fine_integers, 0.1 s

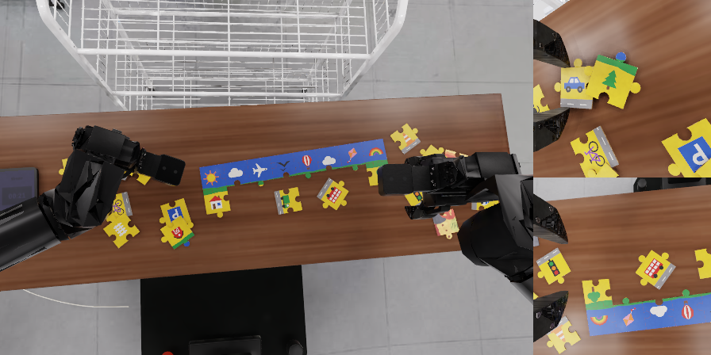R 353 -391 139, -1 1 -100, 100 -4 -1, 61. L 453 206 59, 7 23 -97, -95 33 1, 52. Camera 301 -30 929, 12 -10 -99, -7 -99 9
35256,-39066,13944,-22518,-21696,83,6066,45301,20595,5872,-17067,23962,2268,5205

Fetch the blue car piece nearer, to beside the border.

35256,-39047,13941,-22524,-21684,74,5978,46225,24211,6216,-17205,23812,2275,4420
